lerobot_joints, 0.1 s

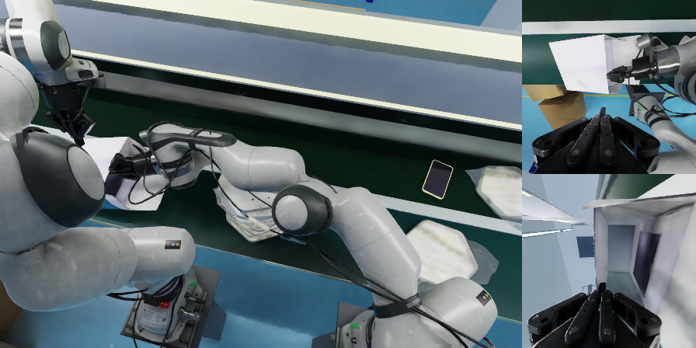R joints 44 77 49 -56 63 158 -30, 264 599 166, -29 93 -22, 1 -23 -97, 3. L joints 18 -20 20 -130 18 93 31, 250 590 344, -34 0 -94, -1 -100 0, 0. Camera -116 1 1003, 50 12 -86, 23 -97 0
{"right_j1.pos": 44.4, "right_j2.pos": 76.8, "right_j3.pos": 48.9, "right_j4.pos": -56.0, "right_j5.pos": 62.5, "right_j6.pos": 158.2, "right_j7.pos": -29.7, "right_grip.pos": 3, "left_j1.pos": 17.5, "left_j2.pos": -20.2, "left_j3.pos": 19.7, "left_j4.pos": -129.7, "left_j5.pos": 18.3, "left_j6.pos": 93.2, "left_j7.pos": 31.0, "left_grip.pos": 0}

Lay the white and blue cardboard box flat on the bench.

{"right_j1.pos": 44.2, "right_j2.pos": 75.4, "right_j3.pos": 47.1, "right_j4.pos": -58.5, "right_j5.pos": 61.2, "right_j6.pos": 159.5, "right_j7.pos": -28.5, "right_grip.pos": 35, "left_j1.pos": 17.5, "left_j2.pos": -20.2, "left_j3.pos": 19.7, "left_j4.pos": -129.7, "left_j5.pos": 18.3, "left_j6.pos": 93.2, "left_j7.pos": 31.0, "left_grip.pos": 0}
